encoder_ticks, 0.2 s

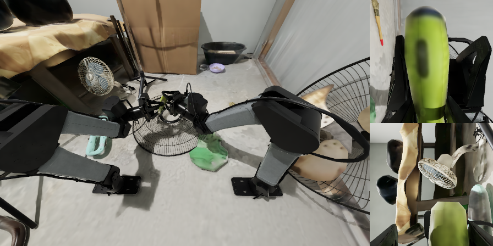R joints 49 107 54 57 -2 89, 343 102 228, 62 78 7, 6 5 -100, 61. L joints -8 86 25 69 63 -95, 299 117 214, 33 -94 6, -5 5 100, 26. Camera -69 -3 548, 62 2 -78, 1 -100 -1
2608,3267,2668,2695,2021,3066,61,1958,3032,2331,2837,2763,963,26

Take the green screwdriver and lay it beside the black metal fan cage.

2611,3293,2691,2671,2031,3071,61,1958,3032,2331,2837,2763,963,0
